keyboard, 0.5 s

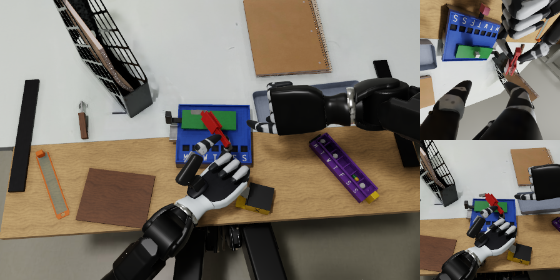R 91 664 353, -61 70 36, -78 -46 -42, 44, tips 9 39 211, 15 96 203, -3 54 137, -25 64 135, -47 75 135. L 24 694 334, 9 -50 86, 74 61 28, 7, tips 9 64 194, 17 125 183, 25 88 133, 47 95 126, 69 106 120. Camera 891, 0 91 42, 100 0 0

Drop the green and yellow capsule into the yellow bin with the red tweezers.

R> a41 f5 w7 k3 e1 j2 x3 L> r1 s1 x7
